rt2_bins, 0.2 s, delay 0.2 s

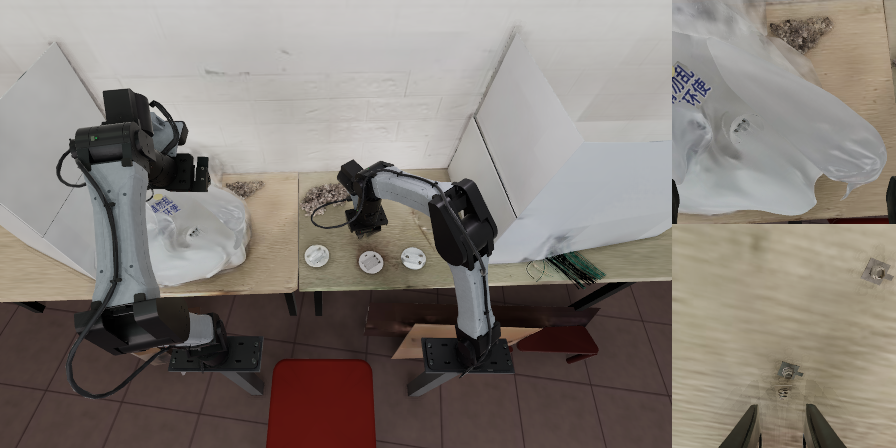R 321 -59 24, 0 1 -100, 26 -97 -1, 22. L 274 341 306, 49 0 -87, 1 -100 1, 98. Camera -186 41 867, 54 -2 -84, 0 -100 3

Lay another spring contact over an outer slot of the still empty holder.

0 128 128 127 128 128 128 196 128 128 128 128 128 128 0
